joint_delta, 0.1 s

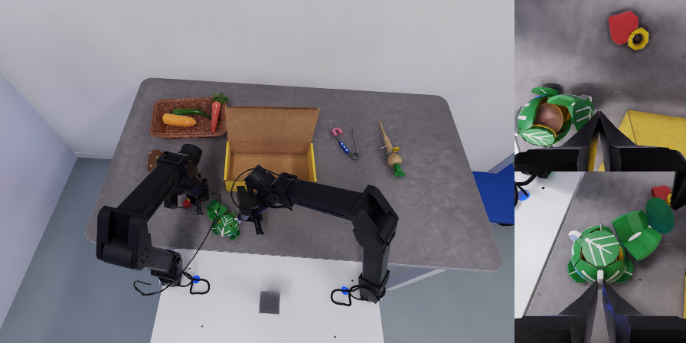R joints 56 109 76 -32 -25 -44, 184 105 63, -16 55 -82, 96 27 -1, 6. L joints -10 80 54 -57 13 -114, 238 222 77, 5 -25 -97, 97 25 -1, 0. Camera -160 45 957, 50 2 -86, 7 -100 2

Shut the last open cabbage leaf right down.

R503502501495507506494 L432452469499488422500
